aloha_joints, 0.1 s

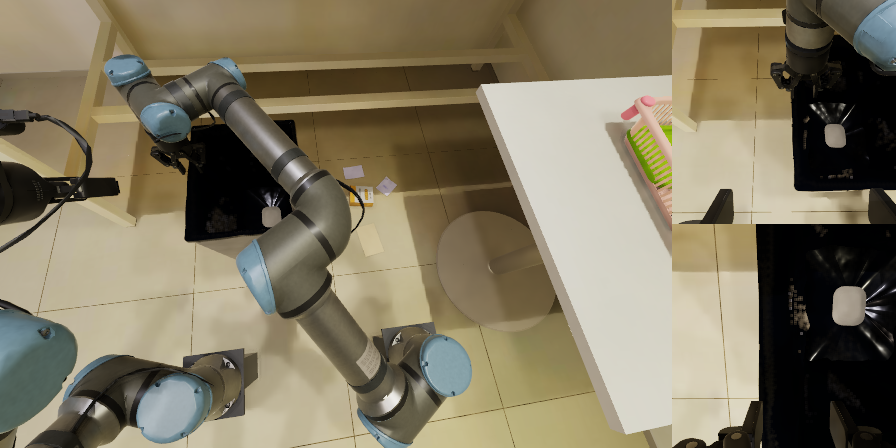R joints 125 -31 28 -81 -86 34, 596 314 -223, -11 -2 -99, 1 -100 2, 48. L joints 72 -126 111 -101 -80 -16, 373 345 80, 49 0 -87, 0 -100 -1, 88. Camera 112 -12 512, 34 -10 -93, -13 -99 6
[1.257, -2.205, 1.932, -1.764, -1.404, -0.279, 1.00, 2.173, -0.536, 0.493, -1.414, -1.495, 0.590, 0.55]

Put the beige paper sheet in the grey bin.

[1.257, -2.205, 1.932, -1.764, -1.404, -0.279, 1.00, 2.105, -0.752, 0.854, -1.544, -1.489, 0.513, 0.54]
